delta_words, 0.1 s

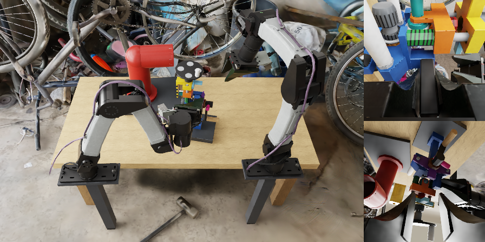R 169 715 852, -23 97 9, 22 15 -97, 38. L 70 795 788, 17 -1 99, -1 -100 -1, 18. Camera 1402, 0 75 66, 100 0 0

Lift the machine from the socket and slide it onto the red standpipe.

R right 0 tipaway 0 close 1 L right 3 up 11 near 2 tipaway 1 cw 2 tipright 5 close 18
